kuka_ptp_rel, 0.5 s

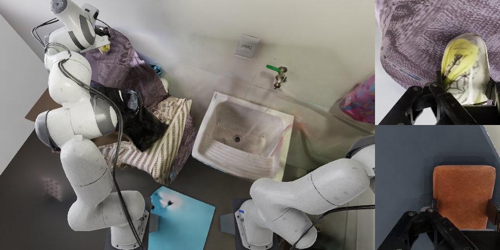R joints -52 29 -42 -107 23 127 -51, 1 -934 303, 0 1 -100, 82 57 1, 64. L joints 11 31 3 -76 -16 130 4, 798 460 479, 42 -7 -90, -22 96 -18, 55. Camera -41 32 1299, 42 -1 -91, 0 -100 1

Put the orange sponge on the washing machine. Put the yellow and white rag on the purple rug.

R: PTP_REL {A1 -0.17, A2 0.34, A3 0.06, A4 0.40, A5 0.04, A6 -0.23, A7 -0.07}
R: GRIP(23.7)
L: PTP_REL {A1 -0.08, A2 0.12, A3 0.14, A4 0.17, A5 -0.09, A6 -0.06, A7 0.05}
L: GRIP(15.6)
